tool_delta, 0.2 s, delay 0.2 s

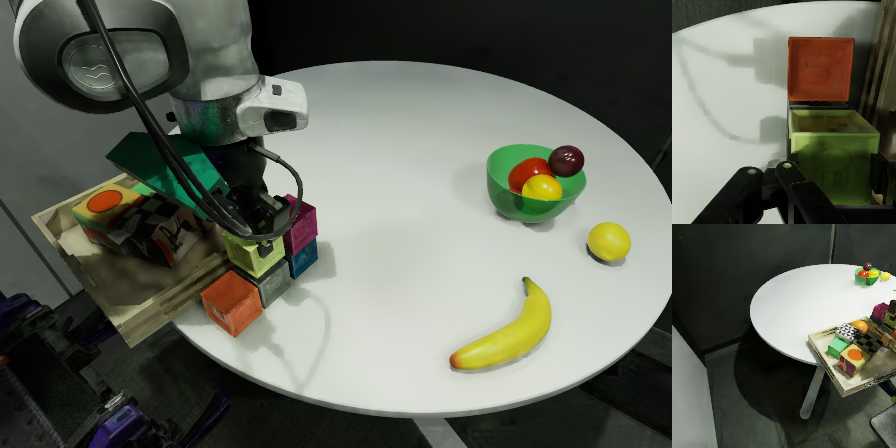R -120 387 383, 0 100 0, -78 1 62, 49. Camera 492, -2 69 73, 100 3 0

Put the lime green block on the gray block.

R496500511500500500460
